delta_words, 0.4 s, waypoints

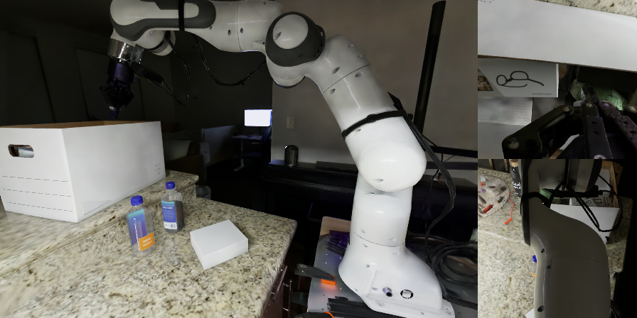R -412 0 652, -35 94 1, -12 -4 -99, 0. Camera 407, 0 24 97, 100 2 0

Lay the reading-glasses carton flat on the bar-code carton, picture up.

R left 18 down 4 away 1 ccw 1 tipleft 1 close 1
